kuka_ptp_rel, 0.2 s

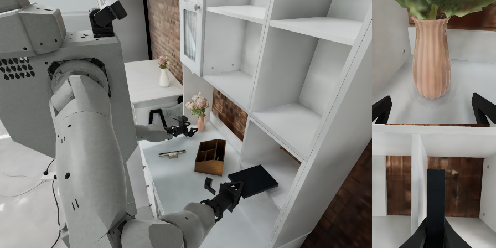R joints -41 -85 95 111 16 -16 -49, 470 -365 289, 94 34 0, 0 1 100, 14. L joints -7 5 6 -75 7 -14 -5, 589 361 61, 97 22 -13, 22 -97 0, 89. Camera 76 -779 940, 31 77 -56, 93 -37 0

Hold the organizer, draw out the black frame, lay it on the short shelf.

R: PTP_REL {A1 5.66, A2 2.02, A3 -8.97, A4 -2.30, A5 0.44, A6 1.51, A7 3.07}
R: GRIP(0.0)
L: PTP_REL {A1 -0.03, A2 0.00, A3 -0.01, A4 0.07, A5 0.01, A6 -0.13, A7 0.00}
L: GRIP(90.0)
